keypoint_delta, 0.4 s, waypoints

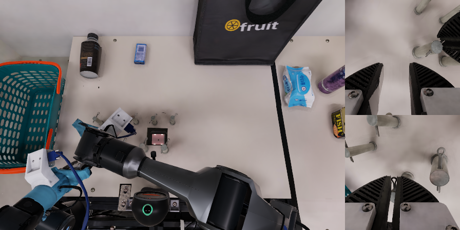R -218 621 106, -27 94 21, 74 35 -57, 7. L -280 630 39, 10 84 54, 93 -27 24, 32. Camera 691, -1 96 29, 100 1 0

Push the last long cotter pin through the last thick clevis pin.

R500500500491496507509504493 L500500500504499501496501499
